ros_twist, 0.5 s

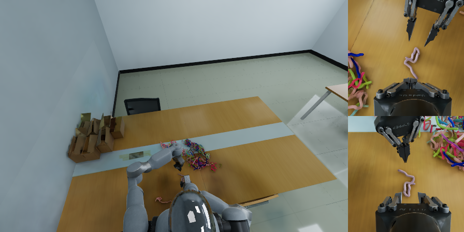R 351 -43 58, 49 7 -87, 14 -99 0, 37. L 441 -18 57, -21 -13 -97, -47 88 -1, 2. Camera -44 44 1339, 68 -2 -74, -5 -100 -2

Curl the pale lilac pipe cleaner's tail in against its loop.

right_twist: {linear: {x: 0.002, y: 0.005, z: -0.003}, angular: {x: 0.00, y: 0.00, z: 0.00}}
right_gripper: {position: 0.037}
left_twist: {linear: {x: 0.004, y: -0.002, z: -0.004}, angular: {x: 0.02, y: -0.02, z: -0.03}}
left_gripper: {position: 0.002}
